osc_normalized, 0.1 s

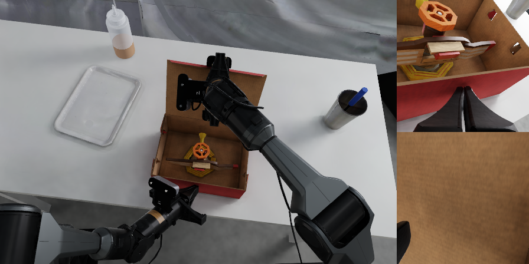R 414 3 222, 62 8 -78, 78 6 63, 98. L 184 16 81, 71 -52 -48, -37 -85 38, 0. Camera -2 14 851, 42 2 -91, 14 -99 5

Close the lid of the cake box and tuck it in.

[-0.058, 0.002, 0.013, 0.004, 0.017, 0.001, -0.98, 0.000, 0.000, 0.000, 0.000, 0.000, 0.000, 1.00]
